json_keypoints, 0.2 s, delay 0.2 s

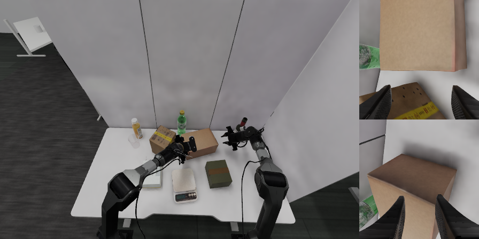R 518 -247 147, 41 42 -81, -79 -28 -54, 30. L 443 12 165, 57 -18 -80, -81 -27 -52, 61. Camera -42 19 956, 66 2 -75, 4 -100 1
{"right": {"points": [469.4, -296.8, 244.9, 538.3, -239.8, 161.0, 498.4, -254.0, 133.7]}, "left": {"points": [374.5, 33.7, 260.6, 410.8, 1.0, 143.8, 476.1, 22.8, 186.0]}}

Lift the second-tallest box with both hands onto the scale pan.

{"right": {"points": [484.4, -288.9, 237.0, 554.6, -229.3, 156.1, 515.3, -242.6, 127.8]}, "left": {"points": [387.8, 37.5, 249.2, 428.6, 12.7, 132.2, 491.3, 34.1, 176.7]}}
